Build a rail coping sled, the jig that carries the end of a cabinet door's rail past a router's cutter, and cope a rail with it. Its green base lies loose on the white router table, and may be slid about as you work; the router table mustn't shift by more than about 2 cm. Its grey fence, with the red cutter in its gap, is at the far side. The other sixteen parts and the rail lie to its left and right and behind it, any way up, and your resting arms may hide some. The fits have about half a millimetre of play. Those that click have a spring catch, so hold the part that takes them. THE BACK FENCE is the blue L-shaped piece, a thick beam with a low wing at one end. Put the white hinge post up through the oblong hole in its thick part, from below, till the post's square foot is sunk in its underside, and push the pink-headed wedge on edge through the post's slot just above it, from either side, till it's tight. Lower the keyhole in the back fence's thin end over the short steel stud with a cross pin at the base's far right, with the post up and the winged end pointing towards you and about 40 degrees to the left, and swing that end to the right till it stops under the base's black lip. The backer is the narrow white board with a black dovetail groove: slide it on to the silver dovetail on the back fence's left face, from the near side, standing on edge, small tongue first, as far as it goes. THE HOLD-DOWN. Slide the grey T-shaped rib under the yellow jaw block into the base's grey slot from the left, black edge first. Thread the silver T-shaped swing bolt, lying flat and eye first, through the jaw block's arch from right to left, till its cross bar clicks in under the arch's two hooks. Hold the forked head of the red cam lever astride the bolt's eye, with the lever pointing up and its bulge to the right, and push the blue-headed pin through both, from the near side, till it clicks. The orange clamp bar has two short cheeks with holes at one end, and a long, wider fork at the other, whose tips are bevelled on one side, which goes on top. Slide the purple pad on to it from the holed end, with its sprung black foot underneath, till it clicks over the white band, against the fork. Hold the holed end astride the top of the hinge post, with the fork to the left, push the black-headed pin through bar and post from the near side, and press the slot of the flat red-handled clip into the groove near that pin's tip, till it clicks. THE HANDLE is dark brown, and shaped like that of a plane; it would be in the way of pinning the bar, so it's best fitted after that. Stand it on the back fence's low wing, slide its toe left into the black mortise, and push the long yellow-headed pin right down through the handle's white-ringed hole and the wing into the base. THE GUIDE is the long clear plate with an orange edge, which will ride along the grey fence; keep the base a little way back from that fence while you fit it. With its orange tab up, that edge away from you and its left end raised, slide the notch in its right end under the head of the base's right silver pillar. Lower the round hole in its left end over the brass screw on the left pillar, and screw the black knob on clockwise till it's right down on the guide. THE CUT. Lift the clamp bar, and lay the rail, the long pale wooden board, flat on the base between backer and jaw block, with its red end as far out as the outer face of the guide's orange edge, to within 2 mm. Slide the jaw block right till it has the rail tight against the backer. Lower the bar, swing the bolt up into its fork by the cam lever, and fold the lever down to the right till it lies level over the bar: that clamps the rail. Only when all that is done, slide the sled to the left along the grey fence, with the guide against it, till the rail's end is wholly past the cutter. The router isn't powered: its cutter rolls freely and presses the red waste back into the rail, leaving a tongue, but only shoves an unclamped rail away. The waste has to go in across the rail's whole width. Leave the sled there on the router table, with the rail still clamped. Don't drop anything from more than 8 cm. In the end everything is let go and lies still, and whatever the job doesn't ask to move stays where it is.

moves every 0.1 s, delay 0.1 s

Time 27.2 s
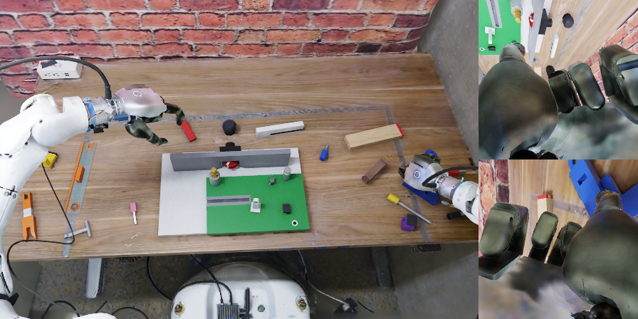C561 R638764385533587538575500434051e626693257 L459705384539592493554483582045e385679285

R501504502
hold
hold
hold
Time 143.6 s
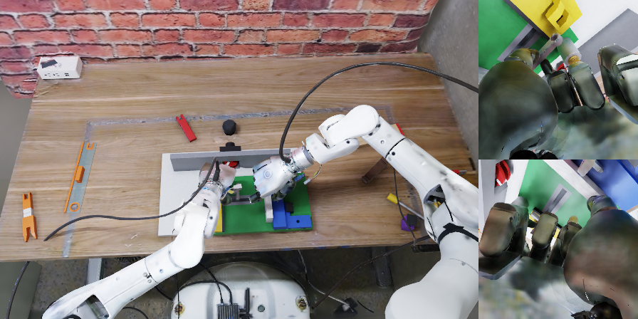C561 R521754361498597476600503503026e605678316 L494760367515599504494497600006e415720277

L501512500e500500500
L501509500e500499502
L500507502
L500507502
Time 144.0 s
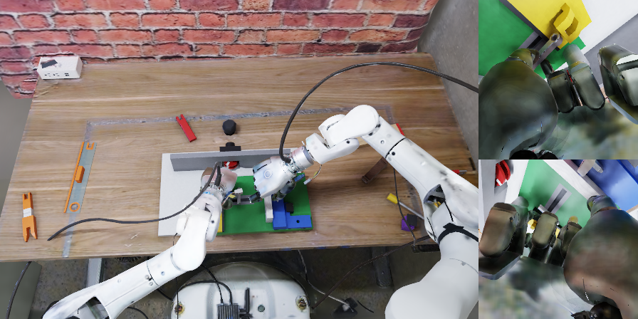C561 R521754361498597476600503503026e605678316 L495765366515599503494498600006e415720277

L500507502
L500508501
L500505501
hold
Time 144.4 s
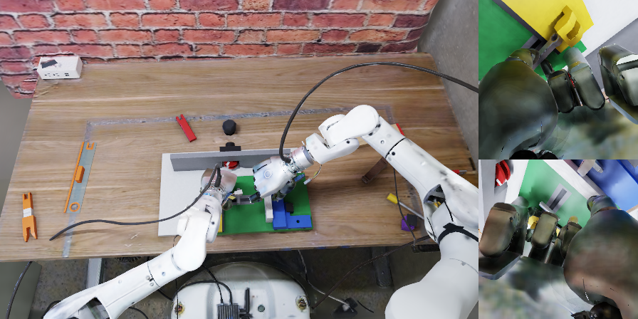C561 R521754361498597476600503503026e605678316 L494767367515599503494497600006e416720276

hold
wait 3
L500500499502497501497
L500500499505495502497
L503501497503497500497
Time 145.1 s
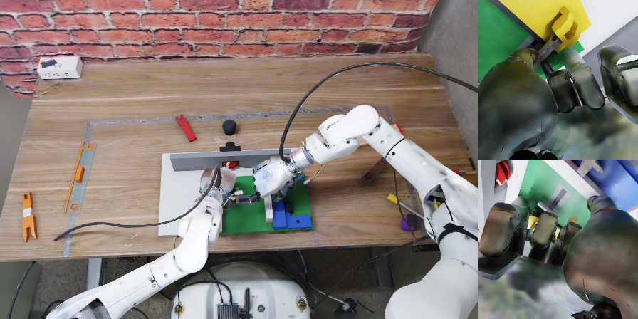C561 R521754361498597476600503503026e605678316 L494767368513599507491494599006e417721275

L502502496
hold
hold
hold
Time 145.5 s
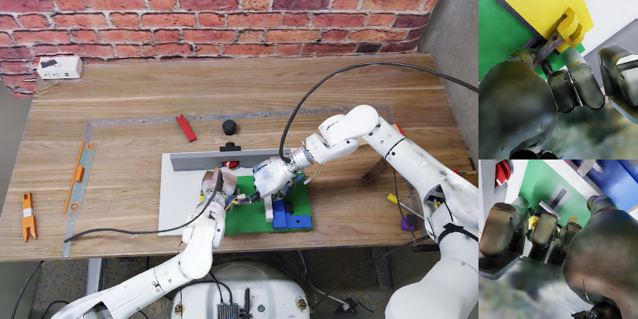C561 R521754361498597476600503503026e605678316 L495768367513599508489493599006e418722274

L500499500501499500497
L500498500
hold
hold
hold
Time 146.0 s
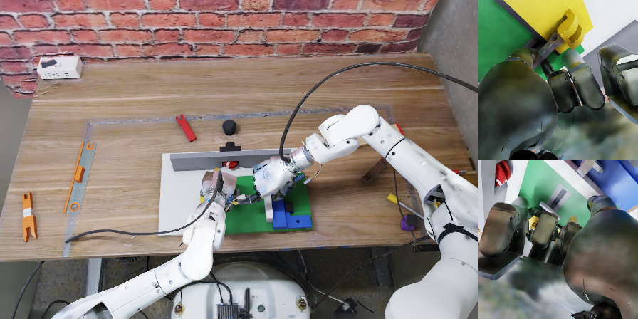C561 R521754361498597476600503503026e605678316 L494768367513599509489493599006e418722274

hold
hold
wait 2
L497500500502499501497
L495501500503499501497
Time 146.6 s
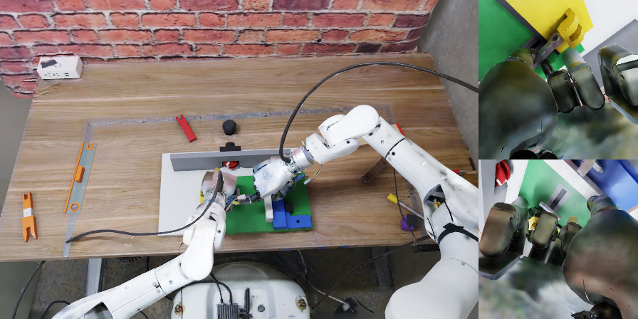C561 R521754361498597476600503503026e605678316 L494767367513599510488491599006e418722274

L494503498
L492503498
L491501500
L492500501
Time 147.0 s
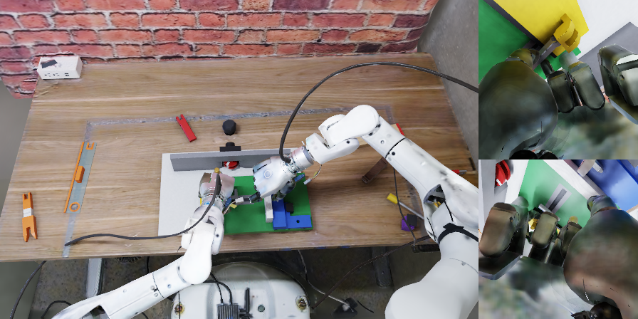C561 R521754361498597476600503503026e605678316 L492767366512599512488490599006e417722272

L492501501
L492501500
L491500500
L492500500
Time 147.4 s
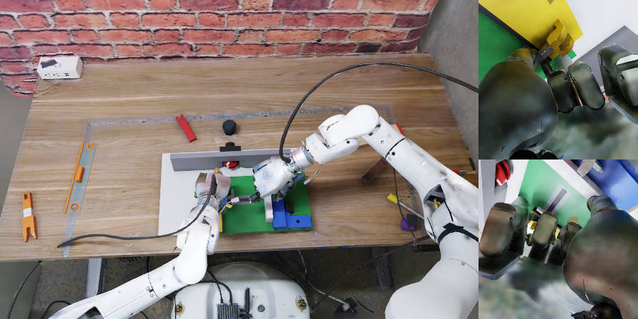C561 R521754361498597476600503503026e605678316 L490767366512599512488490599006e415721272

L492500501
L492501501
L491501500
L492500500
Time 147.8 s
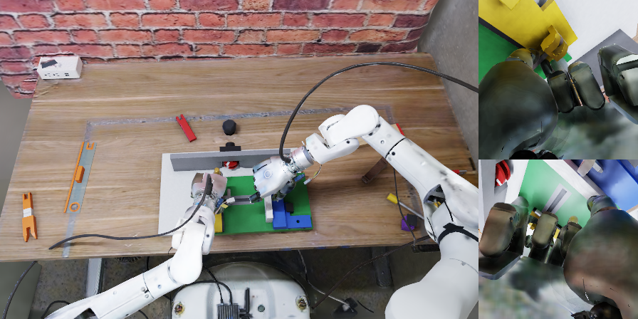C561 R521754361498597476600503503026e605678316 L487767366512599512488490599006e413720271

L495500500
L497500501
hold
hold
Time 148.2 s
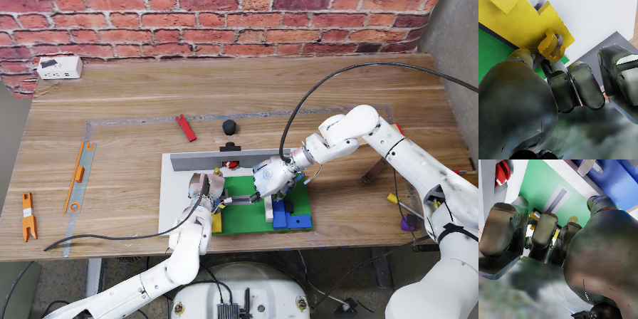C561 R521754361498597476600503503026e605678316 L486767366512599512488490599006e411720270

hold
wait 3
L499501499500498505497
L500502499500496509497
L505502499500498505497
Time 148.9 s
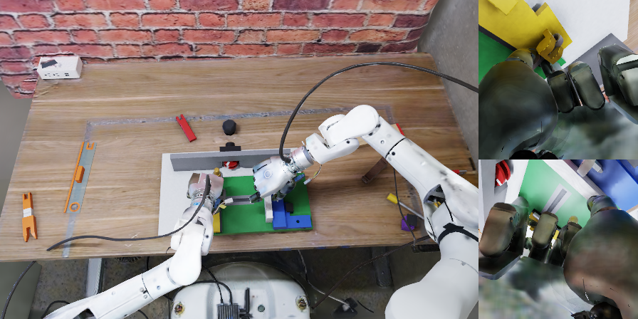C561 R521754361498597476600503503026e605678316 L484767366507599512486489598006e412720271

L505502499
L501501499
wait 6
L501501499500500500514
L501501499500500500514
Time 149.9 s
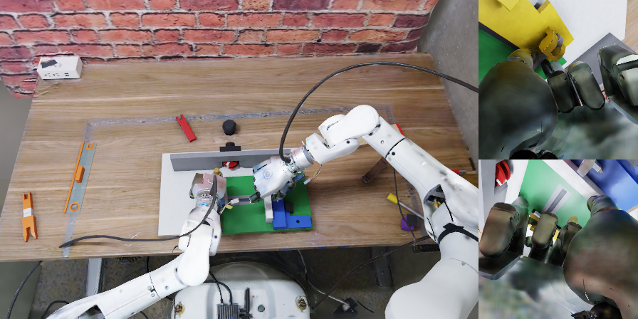C561 R521754361498597476600503503026e605678316 L485768366504599513485488598006e415721273

L501501500500500500508
hold
hold
hold
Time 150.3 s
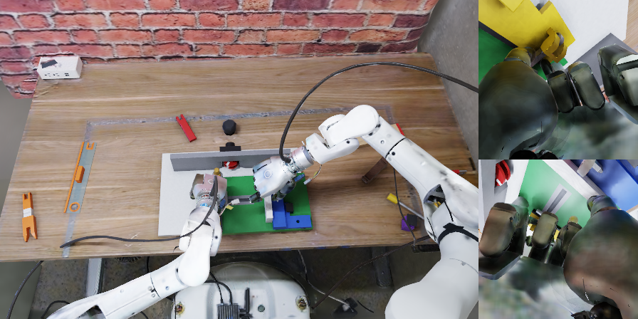C561 R521754361498597476600503503026e606677315 L486768366504599512486488598014e415721273

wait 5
R518487503501507503500
R536475505501514506500
R547470507501518507500
R544470504501518507500
R544470504501517507500
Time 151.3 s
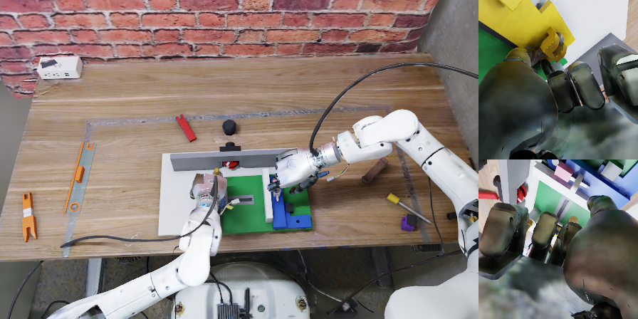C561 R535744363485597479598512483026e618673304 L486768366504599513486488598014e415721273

R544470504501517507500
R544470505501517507500
R545471504501517507500
R545471504501517507500
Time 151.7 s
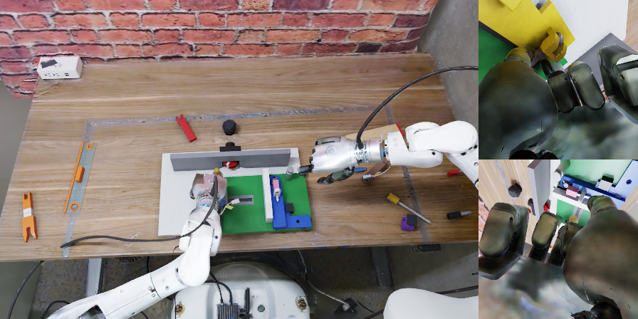C561 R552731366470594485589522460026e629664288 L486768366504599513486488598014e415721273

R545471504501518507500
R546470505501518507500
R554463505502521509500e502516455
R547468504502518507500e501512462
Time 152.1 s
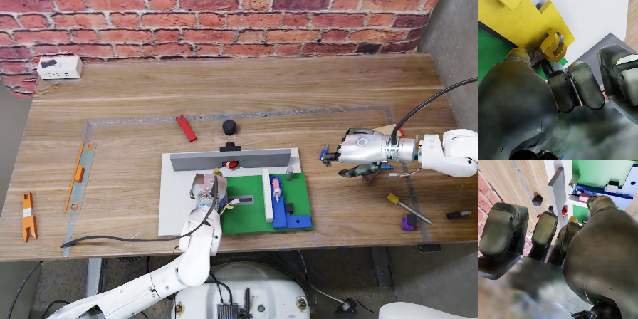C561 R564723368461592492579529446026e632663276 L486768366504599513486488598014e415721273

R537474502501514505500e501508470
R528481500501510503500e501504479
R516490499501505502500
R505497499
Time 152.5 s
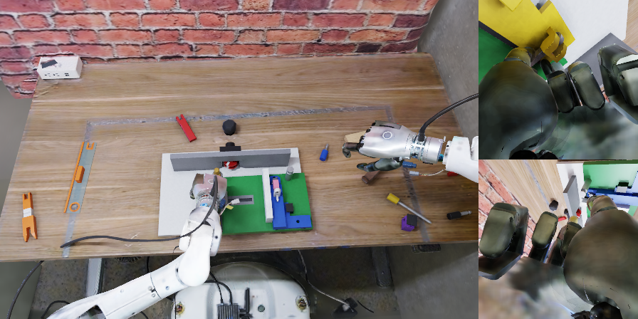C561 R574716370456590498569533436026e632666269 L486768366504599513486488598014e415721273

hold
hold
hold
L500492499
L499485499
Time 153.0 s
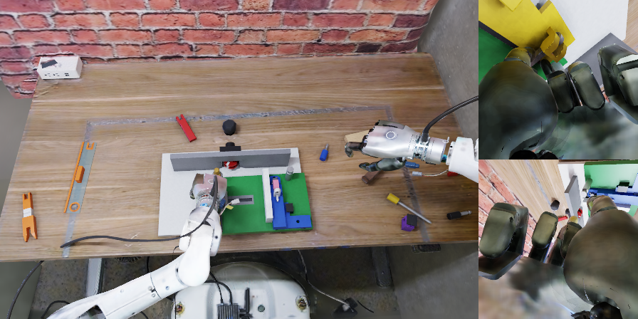C561 R575716369455589499569534436026e633666268 L486768366504599512485488598014e415721273

L500480500
L499479501
L500479501
L500479501
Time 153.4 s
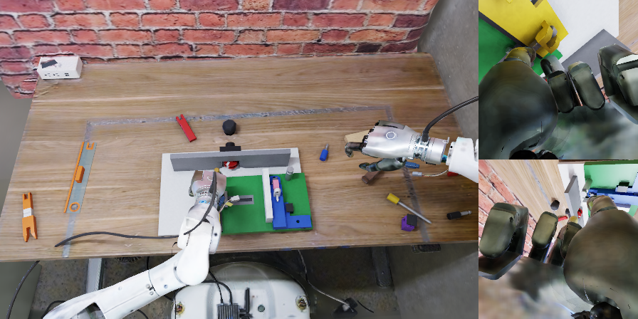C561 R575716369455589499569534436026e633666268 L485761365504599512485489598014e414720274

L499479501501508503540
L499480501502516506540
L496479503504518507540
L496479504504518507525
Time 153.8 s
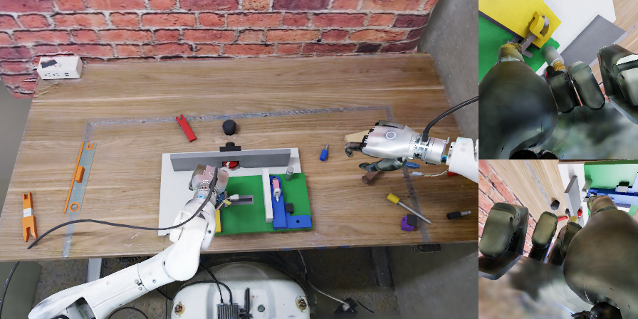C561 R575716369455589499569534436026e633666268 L486754365501599512500488599058e408715277

L496482503503518508510
L496482504504518508500
L496485504504518507500
L495489504504518507500
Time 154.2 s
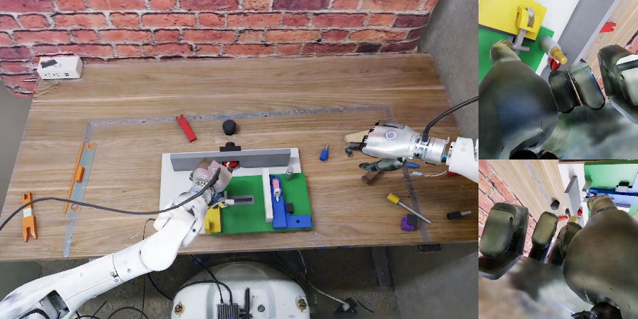C561 R575716369455589499569534436026e633666268 L486749365495599516528486595074e398705279

L495492504503517508500
L495494503503517508500
L496495504504518507500
L494498504503518507500
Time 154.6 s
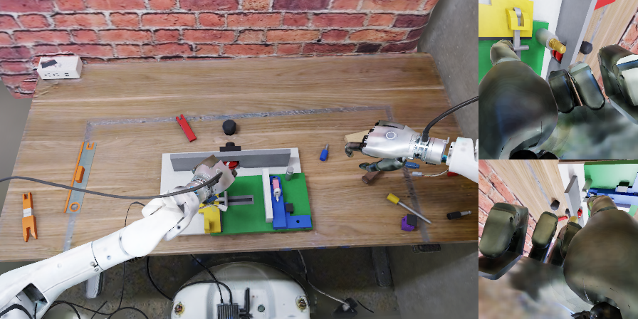C561 R575716369455589499569534436026e633666268 L486746365491597521553487584074e391695281

L494500504503517508500
L494501505503517508500
L495505503502518507500
L495507503502518507500
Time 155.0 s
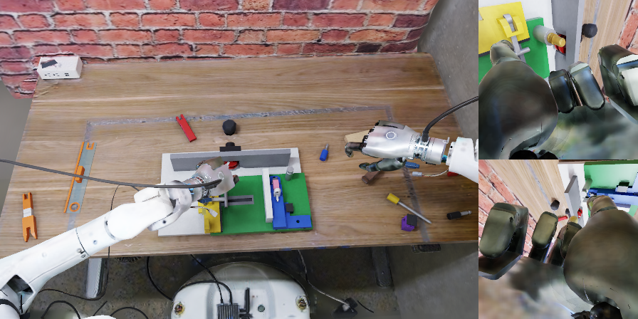C561 R575716369455589499569534436026e633666268 L485747365488595527574490567074e388688283

L495510503503517508500
L496512503503517508500
L497514501502516507500
L498512501501514505500
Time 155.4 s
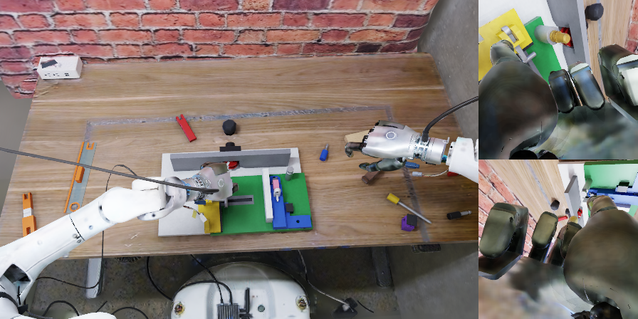C561 R575716369455589499569534436026e633666268 L484751366486593534589497545074e387685286

L498511501501511504500
L499506502501506503500
L500505500500504502500
L500505500500506502500
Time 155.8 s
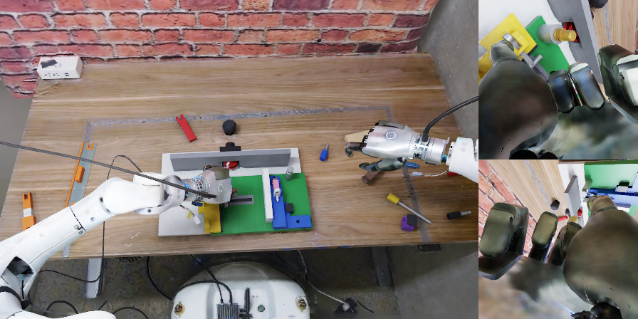C561 R575716369455589499569534436026e633666268 L484755366486592537594501533074e389685288

L499507500501507503500
L499507500501507503500
L500508499500507503500
L499505500500505502500
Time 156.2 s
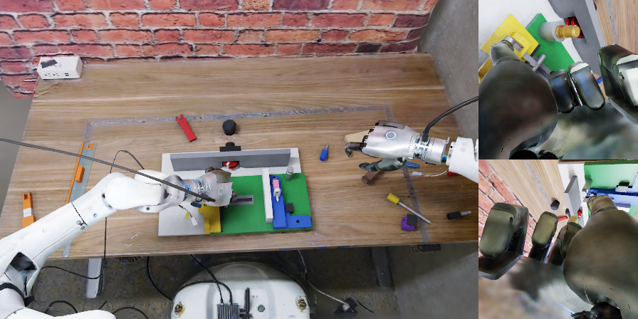C561 R575716369455589499569534436026e633666268 L483758366486591539597504524074e390685290

hold
hold
hold
hold
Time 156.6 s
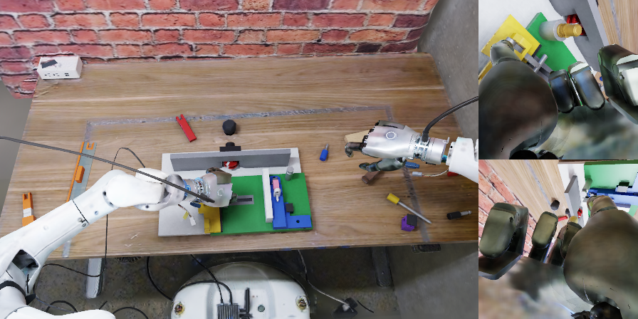C561 R575716369455589499569534436026e633666268 L483759366487591540598505521074e390685291

L500503500
L499506500
L500508499500499500500
L500508499
L500508499
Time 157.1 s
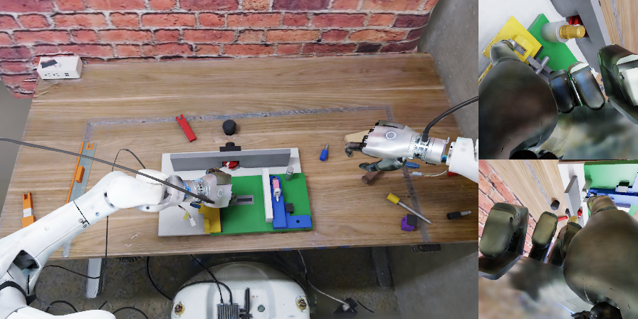C561 R575716369455589499569534436026e633666268 L483761366486591540597506522074e390686291

L500508499
L501508499500499499500
L501507499
L500508498
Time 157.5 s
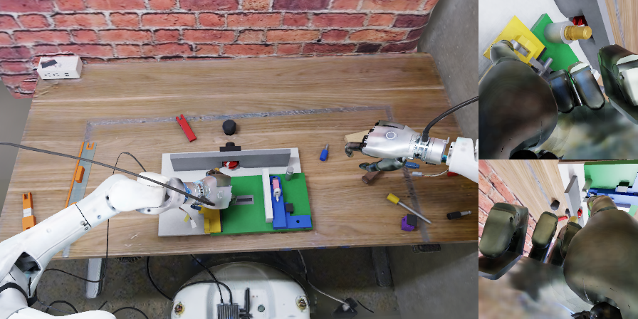C561 R575716369455589499569534436026e633666268 L483763366486590540597505522074e391687290

L500508499
L500509499500499500500
L500507499
L500505498
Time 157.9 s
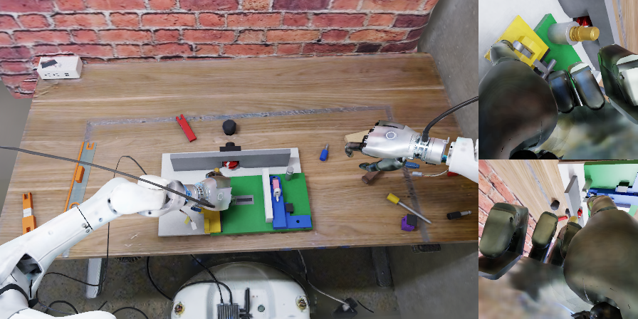C561 R575716369455589499569534436026e633666268 L483766366486590540597505523074e391688290

L501502499
hold
hold
hold
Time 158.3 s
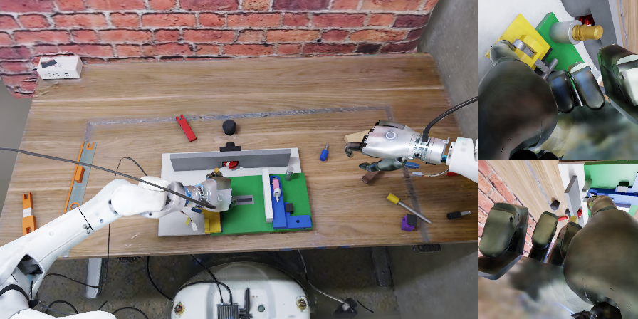C561 R575716369455589499569534436026e633666268 L483767366486590540597505523074e391688290

L497501499499499500490
L495502497499498500490
L493502498500497499485
L493501497500497498489
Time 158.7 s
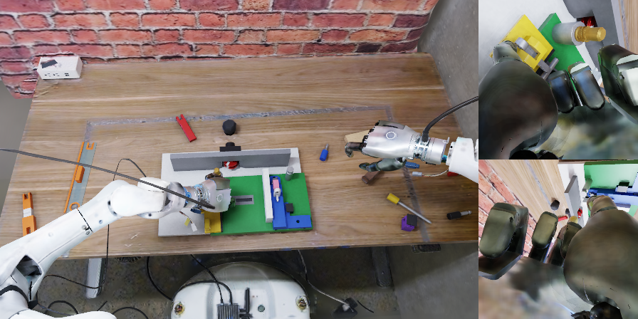C561 R575716369455589499569534436026e633666268 L482767366485591539597505525063e391688289

L492501497500496499486
L493501497499495500489
L493502498499493501484
L491504499499492502488
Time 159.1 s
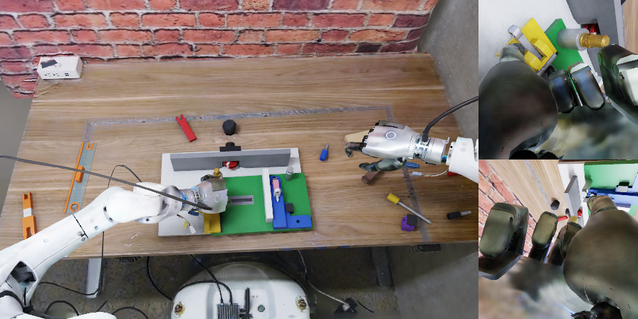C561 R575716369455589499569534436026e633666268 L480767364485591538595503531045e389688286

L492505500499489503479
L496505500498488503488
L500503499499493501478
L501502499500498500481
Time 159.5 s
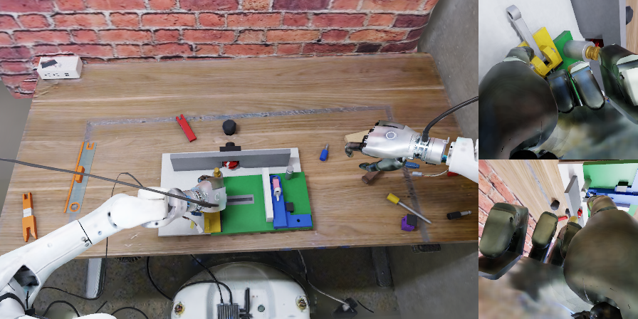C561 R575716369455589499569534436026e633666268 L478769365477591533589507544019e389690285

L500502498499500500485
L500502498499500500485
L500502498499500500485
L500502498
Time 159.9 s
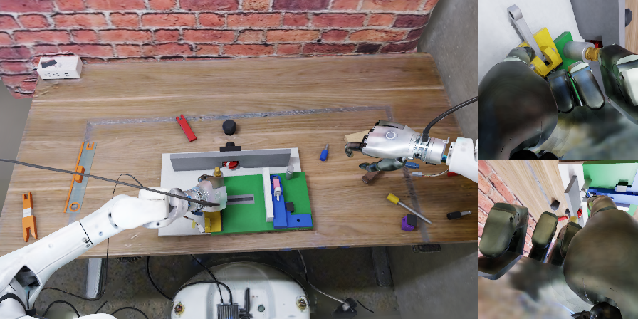C561 R575716369455589499569534436026e633666268 L478768365476591533589506545018e390690285

L500502498
L500502498
L500502498
L500502498
L500502498
L500502498
L500502498
L500499499501505499515
L500495500501510498515
L502493500501511498525
L502491505502509499516
L501490504501505500507
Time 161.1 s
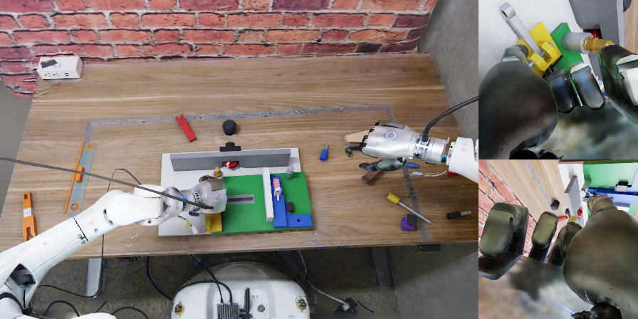C561 R575716369455589499569534436026e633666268 L479767364483592537594504534036e389688285

L499488503
L499491503
L499496502
hold
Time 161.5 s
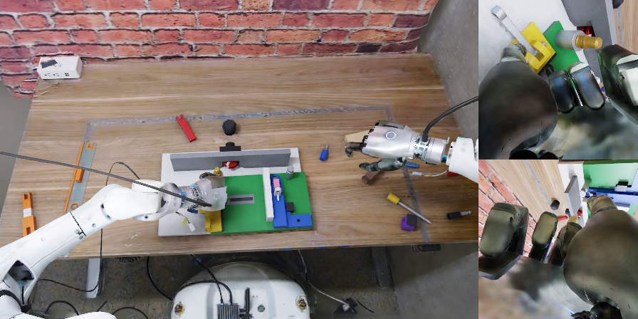C561 R575716369455589499569534436026e633666268 L480764365484591537595503531040e388687286

hold
hold
hold
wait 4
R507509510499503496539
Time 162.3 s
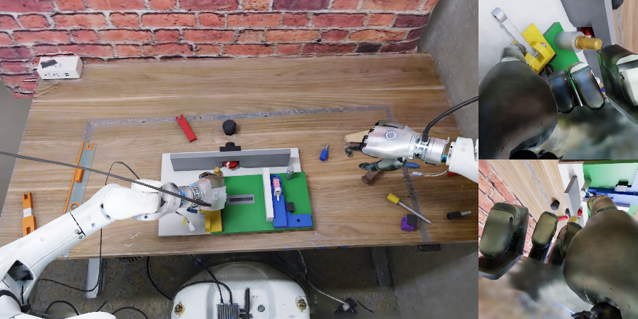C561 R575716369455589499569534436026e632666268 L479764365484591538595504531040e388686286

R514518519499507493539
R517522523500508491517e499513505
R510516514500505494500e498523503
R507512517501505496500
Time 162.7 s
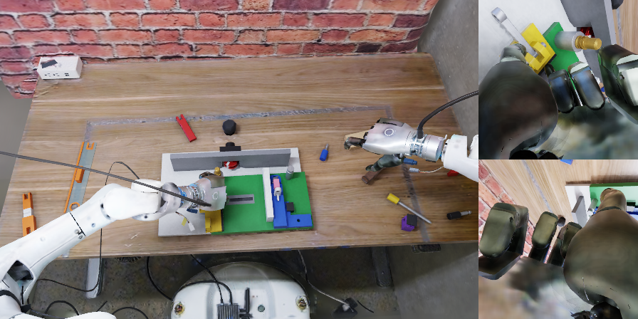C561 R580723376464593502566527430063e632667269 L479764365484591538595504531040e388686286

R512515522501507493500
R516521524500508491500
R509514515499505495500e494527508
R508513515500505495500e492533509
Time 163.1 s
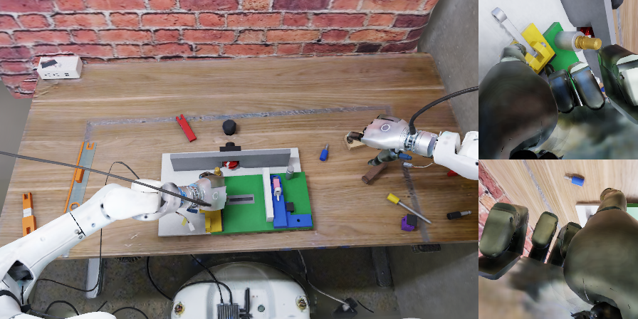C561 R586730384473596505561521424063e631673272 L479764365484591538595504531040e388686286

R512514522501507494500
R516515527501508492500
R509511517500505495500
R509514516500505495500e492516510
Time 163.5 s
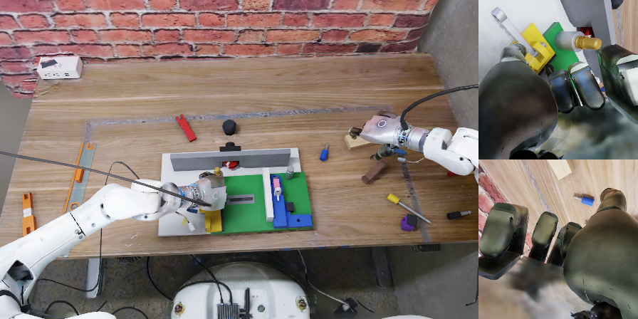C561 R591737392483598507556516419063e628682275 L479764365484591538595504531040e388686286

R514518521500507493500e490519513
R515520524500508493500
R509511517501505495500
R509513517500505495500
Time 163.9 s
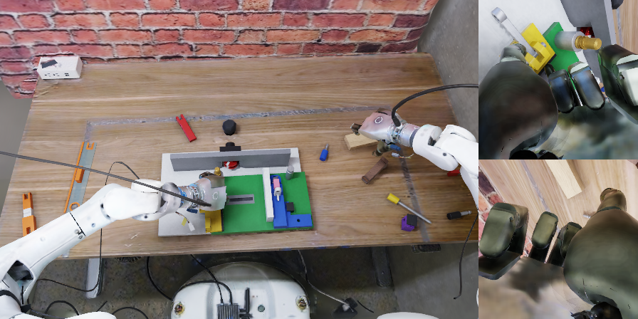C561 R596744399493599509550511414063e625688280 L479764365484591538595504531040e388686286

R514518521500507493500
R515521524500508492500
R509514516500505495500
R509513516500505495500
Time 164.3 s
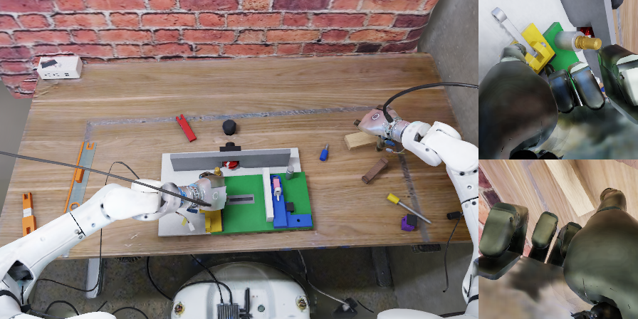C561 R601751407503600509543507410063e621691285 L479764365484591538595504531040e388686286

R515517521500507492500
R514520522499508492500
R508514516499505495500
R507511514500504496500
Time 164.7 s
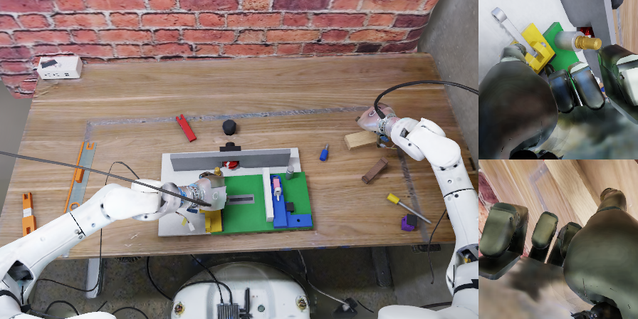C561 R606758415514599508535503406063e616694291 L479764365484591538595504531040e388686286

R509510514500505496500
R506510512500504497500
R506508510500503497500
R506506509500503497500
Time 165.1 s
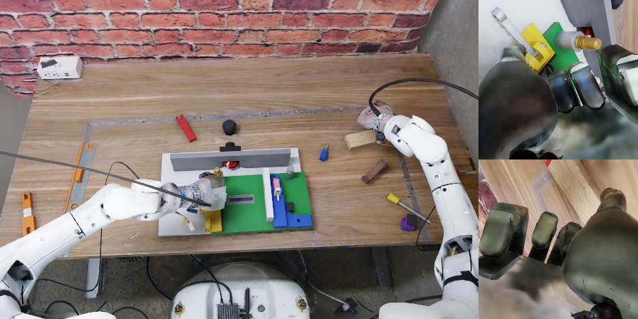C561 R609763420520598507529501404063e613696295 L479764365484591538595504531040e388686286

R503504507500502498500
R503503506500502498500
R504504506
R503504506500502498500
